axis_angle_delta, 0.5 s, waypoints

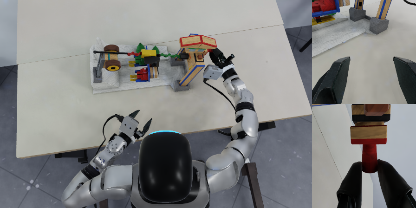R 458 -197 117, 91 41 -6, 19 -29 94, 18. L 224 71 78, 76 -60 -27, -61 -79 3, 52. Camera -32 36 1013, 31 -1 -95, -4 -100 0

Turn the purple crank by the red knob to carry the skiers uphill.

right position: -2.2 0.4 -2.4; rotation: -0.96 0.18 -0.22 0.9; gripper: 0.4
left position: 0.0 0.0 0.0; rotation: -0.93 -0.22 0.28 0.1; gripper: 5.3
